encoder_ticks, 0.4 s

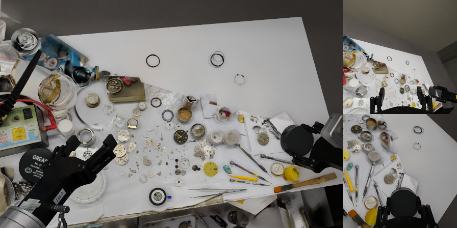R joints -29 58 -6 -120 32 36 4, 349 -281 38, 59 24 -77, 56 -81 18, 53. L joints -5 26 2 -109 -71 61 0, 463 111 175, 56 -71 -43, -38 -68 63, 70. Camera 351 90 702, 21 -21 -96, -37 -92 12
1719,2706,1981,680,2409,2454,2094,53,1994,2349,2068,804,1236,2741,2047,70

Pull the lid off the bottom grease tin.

1669,2727,2067,640,2449,2429,2125,13,1955,2336,2095,883,1205,2742,1961,70
